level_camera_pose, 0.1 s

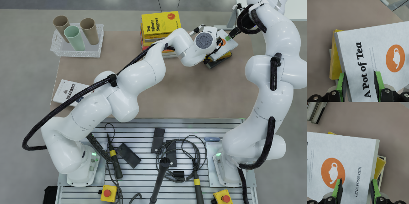R 437 1050 858, -52 85 -8, 65 46 61, 46. L 315 1044 771, 30 82 48, 77 -51 38, 46. Camera 1171, 0 92 40, 100 0 0
R609762464448585492565546561046 L579761443530582548577449538046

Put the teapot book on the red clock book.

R604754463446584490564548560046 L578753444532581549577448536046
